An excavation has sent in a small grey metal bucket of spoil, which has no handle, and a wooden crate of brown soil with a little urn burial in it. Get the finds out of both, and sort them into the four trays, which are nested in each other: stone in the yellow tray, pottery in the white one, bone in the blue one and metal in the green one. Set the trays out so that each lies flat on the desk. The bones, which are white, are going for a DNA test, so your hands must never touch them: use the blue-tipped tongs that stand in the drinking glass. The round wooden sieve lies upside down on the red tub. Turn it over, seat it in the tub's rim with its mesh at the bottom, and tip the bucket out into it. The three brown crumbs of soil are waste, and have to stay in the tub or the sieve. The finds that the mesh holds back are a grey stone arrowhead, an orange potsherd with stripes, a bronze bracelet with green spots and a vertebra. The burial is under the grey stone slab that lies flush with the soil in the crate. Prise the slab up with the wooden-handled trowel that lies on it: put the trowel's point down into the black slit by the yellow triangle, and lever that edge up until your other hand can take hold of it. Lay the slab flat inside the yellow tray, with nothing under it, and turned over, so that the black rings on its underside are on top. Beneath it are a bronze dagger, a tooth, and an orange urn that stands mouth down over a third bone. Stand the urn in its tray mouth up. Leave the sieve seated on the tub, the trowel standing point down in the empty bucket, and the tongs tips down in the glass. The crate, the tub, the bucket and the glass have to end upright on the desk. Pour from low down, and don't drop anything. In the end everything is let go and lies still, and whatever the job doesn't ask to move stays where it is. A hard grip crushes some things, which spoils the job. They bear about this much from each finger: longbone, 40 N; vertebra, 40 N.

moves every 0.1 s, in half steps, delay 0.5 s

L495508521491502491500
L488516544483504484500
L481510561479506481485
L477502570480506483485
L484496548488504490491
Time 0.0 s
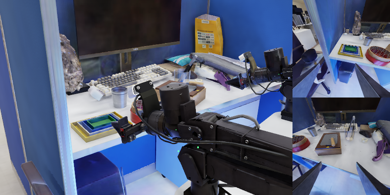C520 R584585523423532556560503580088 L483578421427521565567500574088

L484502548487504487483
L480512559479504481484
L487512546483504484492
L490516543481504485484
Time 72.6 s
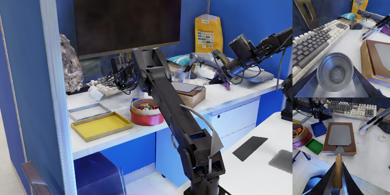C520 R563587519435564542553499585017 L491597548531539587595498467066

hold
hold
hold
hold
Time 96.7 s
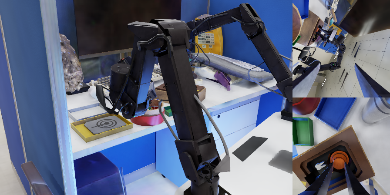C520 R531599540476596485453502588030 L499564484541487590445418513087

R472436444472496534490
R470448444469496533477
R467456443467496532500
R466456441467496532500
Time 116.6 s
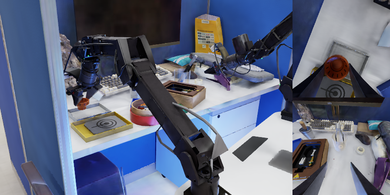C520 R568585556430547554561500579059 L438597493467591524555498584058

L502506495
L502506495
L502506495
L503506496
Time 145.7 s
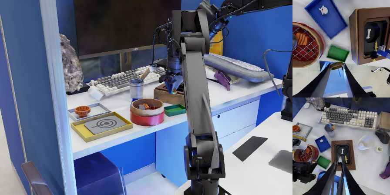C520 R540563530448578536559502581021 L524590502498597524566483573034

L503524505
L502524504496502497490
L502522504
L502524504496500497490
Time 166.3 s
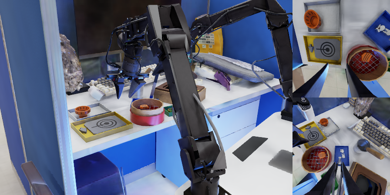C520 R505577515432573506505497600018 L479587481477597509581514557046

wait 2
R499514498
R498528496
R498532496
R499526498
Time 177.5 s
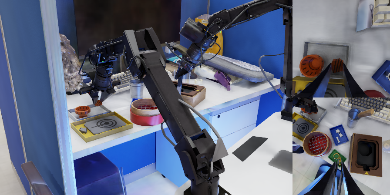C520 R528578506450584523542500591018 L451601503473589536578498562030

hold
hold
R499514498 L499512503497500499490
R501528497 L497526504
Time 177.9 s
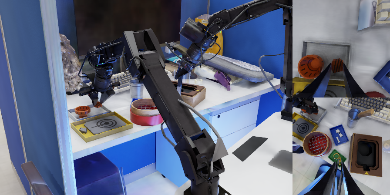C520 R528578506450584523542500591018 L451603503473589536578498562030

R503530496 L500530500
R503526496 L500526500
R500514496500500500514 L500512500500500500514
R500506496500500500509 L500506500500500500511
R501504497500500500506 L502502499500500500509
R501504497
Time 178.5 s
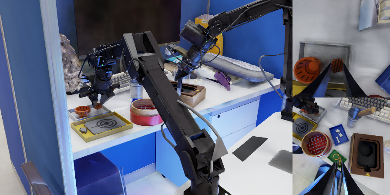C520 R528580507450583524542500591018 L451606504474590535578499562030

R501504497
R501504497
R507482496500500504500 L500476500
R513458498501500511500 L500452500504500503500
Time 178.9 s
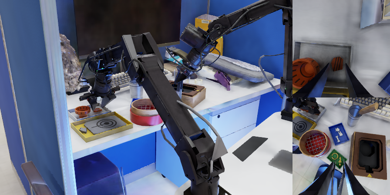C520 R528582506450583524542500591029 L451608504474590535578499562040

R518418500503500519500 L513422485507500505520
R523394502503500525500 L524402468510500506520
R533400531504504522500 L539400452515500508511
R536414560506506521500 L547414441516500510500
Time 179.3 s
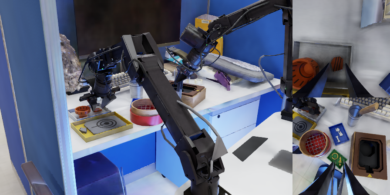C520 R528582506450583524542500591029 L451608504474590535578499562040

R533450575506506513500 L539442452512498507500
R525474573505504506500 L524458472510498506500
R516490568504504503500 L516472479509498505500
R510492542 L508482485
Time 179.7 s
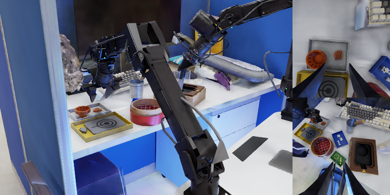C520 R531567507439575525543504590029 L454594499472588539579498562059

R508490543504500504500 L503488496
R511488555504502504500 L499494503
R516486573507504505500 L500498500
R509490545504502504500
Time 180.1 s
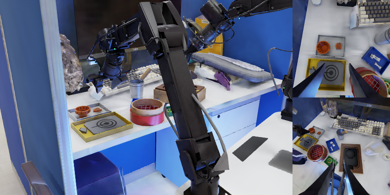C520 R537558521436569532549504587029 L461584491469584544579497561059

R504490545504500504500 L500496500
R508490556504502504500 L500496500
R515486575504506504500
R507486546
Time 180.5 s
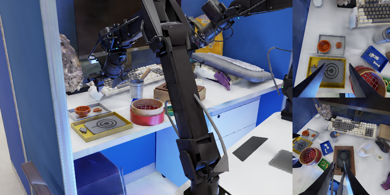C520 R540557532436568536552503585029 L462583490468583546579497561059

R504488545504500504500
R508488556504500504500
R515486575507504505500
R507486546504502504500
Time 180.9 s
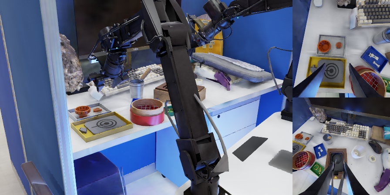C520 R543556543437566541555502583029 L462582490468583546579497562059

R503488538504500504500
R503488543504500504500
R508490552504502504500
R505488542504500504500
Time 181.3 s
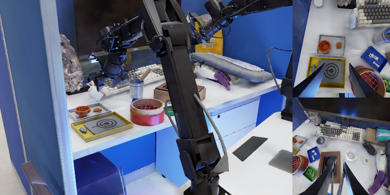C520 R545555554437564544558501581029 L462582490467583546579497562059

R502488530504500504500
R498490519
R495498513501498502500
R496504511
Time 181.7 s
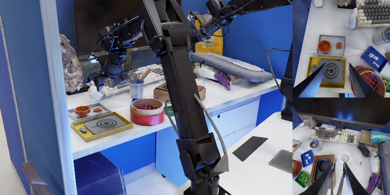C520 R548554563438562548561500579029 L462582490467583546579497562059

R496506511498498501500
R496506511
R496506511498498501500
R496504511
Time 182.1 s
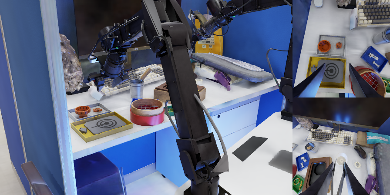C520 R549554569438561550563499578029 L462582490467583546579497562059

R495502507500498500500
R495496503
R496494502
R497494499
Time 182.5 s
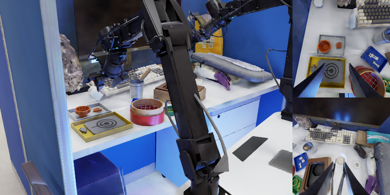C520 R549556571439562549563500578029 L462582490467583546579497562059

R497496499
R497496499
R497496499
R497496499
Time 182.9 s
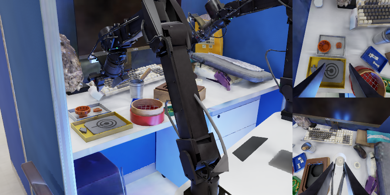C520 R549557572440563549563500578029 L462582490467583546579497562059

hold
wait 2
R498526501502500504500
R496550502505500506500
R495566503507500510500
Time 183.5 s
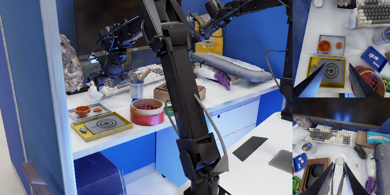C520 R548557572439562549562500578029 L462582490467583546579497562060

R492562506511500513500
R490562507512500514500
R492542506510500511500
R492540506510500511500
R490546507511500513500
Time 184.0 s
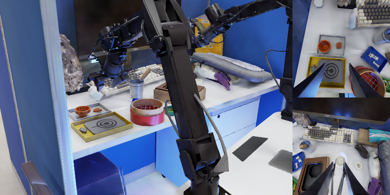C520 R548564572438562549562500578029 L462582490467583546579497562060

R493542504507500510500
R496516502504500507500
R497498504503502505531
R499500503501502502531
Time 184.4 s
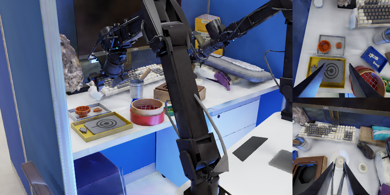C520 R548576572435556551562500579029 L462582490467583546579497562060

R500502500500502500519
hold
hold
hold
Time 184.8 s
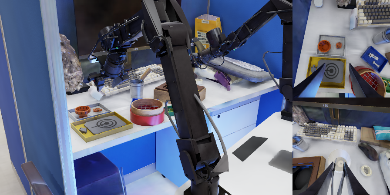C520 R547582573432551553561499579035 L462582490467583546579497562060

hold
R515502490
R528502480
R544494467
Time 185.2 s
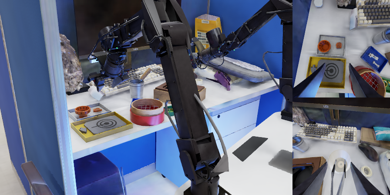C520 R546582573432550553561499579059 L462582490467583546579497562060

R551490459
R541492466
R535490471
R531486473
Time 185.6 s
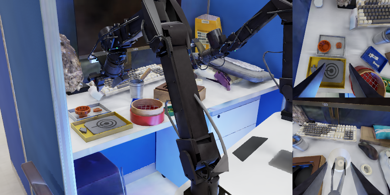C520 R548583571433551553562500578059 L462582490467583546579497562060

R530486474
R524494477
R520498481
R512500488
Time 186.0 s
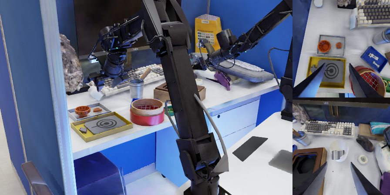C520 R557583565433551554563500578059 L462582490467583546579497562060

R509498491
R511496490
R513494489
R512496488
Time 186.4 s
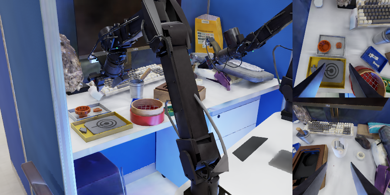C520 R562580561433550555563500578059 L462582490467583546579497562060

R512498488
R508498489
R505500493
R503502496
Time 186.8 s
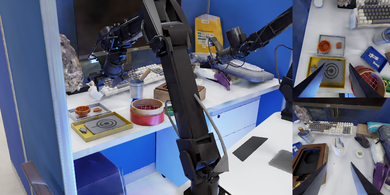C520 R564579559433550555563500578059 L462582490467583546579497562060

hold
hold
hold
hold
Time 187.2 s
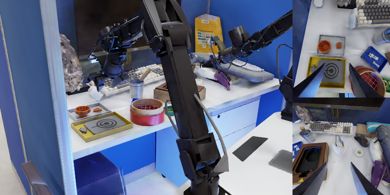C520 R566578558433550555563500578059 L462582490467583546579497562060

hold
hold
hold
hold
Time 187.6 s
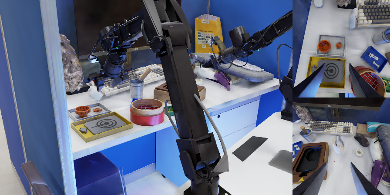C520 R566579557432550554563500578059 L462582490467583546579497562060

hold
hold
hold
hold
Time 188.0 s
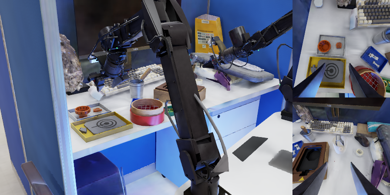C520 R566579557432550554562500578059 L462582490467583546579497562060

hold
hold
hold
hold
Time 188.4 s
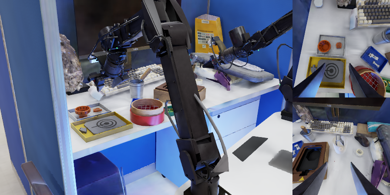C520 R566579557432550554562500578059 L462582490467583546579497562060

done
